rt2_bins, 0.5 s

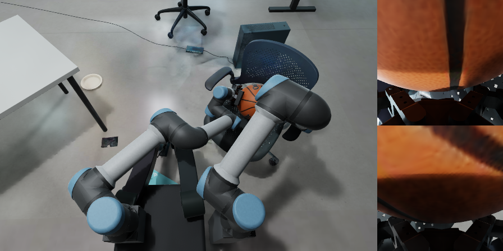R 653 -590 497, 27 0 -96, 83 -50 24, 85. L 783 -398 485, 44 -58 -68, -63 34 -70, 85. Camera -123 -32 1622, 51 -2 -86, -3 -100 0

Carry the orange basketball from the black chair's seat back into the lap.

0 129 132 138 129 129 129 0 125 125 140 126 128 127 0
